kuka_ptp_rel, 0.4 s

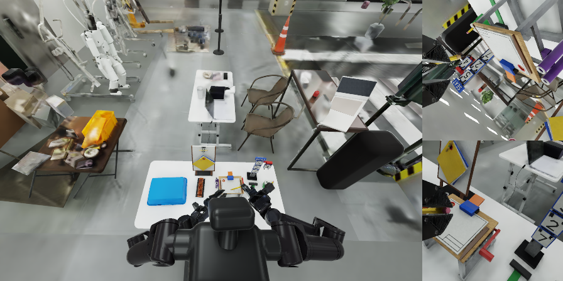R joints -6 -67 50 -140 -117 -33 -44, 395 -173 300, 66 25 -71, -52 -52 -67, 8. L joints 2 42 -54 -119 155 -12 -10, 356 -36 280, 70 -69 -19, 58 40 71, 25. Camera -81 67 1420, 62 -1 -79, 1 -100 2

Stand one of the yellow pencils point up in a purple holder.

R: PTP_REL {A1 0.65, A2 2.64, A3 0.05, A4 -1.98, A5 -0.15, A6 -2.52, A7 -2.00}
R: GRIP(0.0)
L: PTP_REL {A1 0.03, A2 -0.02, A3 0.09, A4 0.05, A5 -0.01, A6 0.07, A7 0.06}
L: GRIP(26.0)
